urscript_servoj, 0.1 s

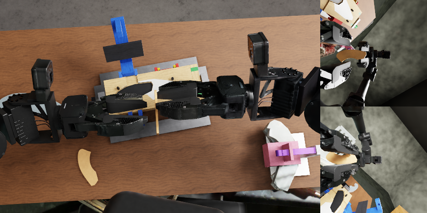R joints 115 -109 -93 -121 -103 11 39, 330 -12 502, 0 100 0, 71 0 -71, 27. L joints 136 108 112 -121 98 16 -40, 313 26 482, 1 -100 0, -69 0 72, 44. Camera 163 0 1266, 20 -1 -98, -6 -100 0
servoj([2.0079, -1.9032, -1.6198, -2.1135, -1.7946, 0.1888, 0.6765]) # right
rq_move(171) # right
servoj([2.3707, 1.8799, 1.9509, -2.1190, 1.7189, 0.2726, -0.6990]) # left
rq_move(118) # left

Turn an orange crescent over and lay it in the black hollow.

rq_move(191) # right
servoj([2.3719, 1.8879, 1.9500, -2.1235, 1.7181, 0.2713, -0.6875]) # left
rq_move(124) # left
